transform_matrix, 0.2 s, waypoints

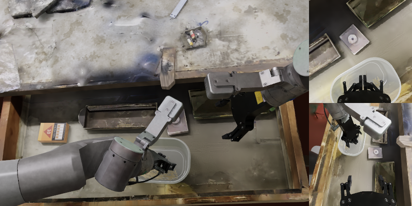R 393 -30 139, -11 59 -80, 98 18 0, 70. L 330 128 28, 27 -15 -95, -50 -87 -1, 3. Camera 145 1 845, 37 17 -91, 6 -99 -16
right matrix: -0.140 0.984 -0.107 0.393 0.786 0.176 0.593 -0.030 0.603 -0.001 -0.798 0.139; gripper: 0.070
left matrix: 0.824 -0.496 0.275 0.330 -0.473 -0.869 -0.147 0.128 0.311 -0.009 -0.950 0.028; gripper: 0.003

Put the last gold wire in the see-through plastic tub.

right matrix: -0.139 0.985 -0.107 0.394 0.787 0.175 0.592 -0.030 0.602 -0.002 -0.799 0.139
left matrix: 0.825 -0.496 0.273 0.330 -0.473 -0.869 -0.147 0.128 0.310 -0.008 -0.951 0.027; gripper: 0.011
